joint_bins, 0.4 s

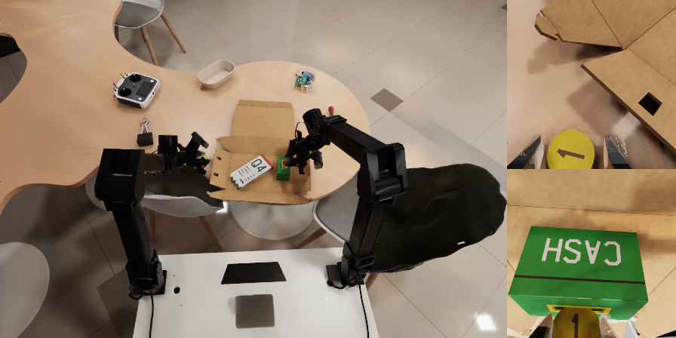R joints 12 109 80 -47 -28 113, 377 -136 75, 6 51 -86, -99 12 0, 29. L joints -6 114 59 9 34 34, 451 167 11, 48 -60 -63, -78 -63 0, 40. Camera -145 12 875, 53 -3 -85, -5 -100 1

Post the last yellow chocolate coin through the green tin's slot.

128 128 128 128 128 128 66 128 128 127 131 130 127 51
